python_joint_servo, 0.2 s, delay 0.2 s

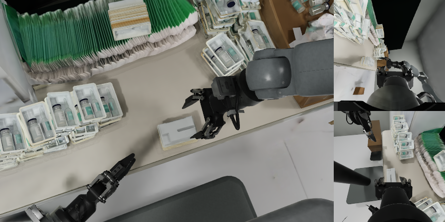R joints 46 41 -118 109 64 -11 -19, 384 -104 109, 5 50 -86, 99 -10 0, 76. L joints 82 -39 -11 -109 -106 32 27, 323 54 230, 43 -90 0, -4 -2 100, 74. Camera 121 48 1336, 24 -9 -97, -34 -94 0
right.servo_j([0.805, 0.714, -2.062, 1.903, 1.112, -0.185, -0.329])
right.gripper.move(0.076)
left.servo_j([1.428, -0.686, -0.197, -1.907, -1.852, 0.567, 0.467])
left.gripper.move(0.074)

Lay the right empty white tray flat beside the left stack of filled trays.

right.servo_j([0.774, 0.755, -2.049, 1.867, 1.110, -0.168, -0.349])
left.servo_j([1.338, -0.642, -0.073, -1.865, -1.914, 0.546, 0.515])
left.gripper.move(0.073)
